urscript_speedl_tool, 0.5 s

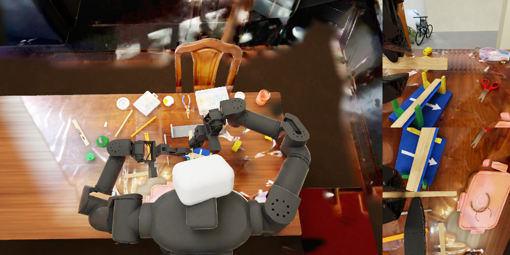R 1 1155 299, -41 87 -27, -90 -43 -5, 9. L -17 1159 273, 90 43 5, -43 90 -1, 33. Camera 1325, 0 94 33, 100 0 0

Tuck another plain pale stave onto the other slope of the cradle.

speedl(in_tool([0.000, -0.008, 0.000, 0.00, 0.03, 0.35]), a=5) # right
rq_move(255) # right
speedl(in_tool([-0.001, -0.023, -0.164, 0.00, 0.00, 0.00]), a=5) # left
rq_move(160) # left
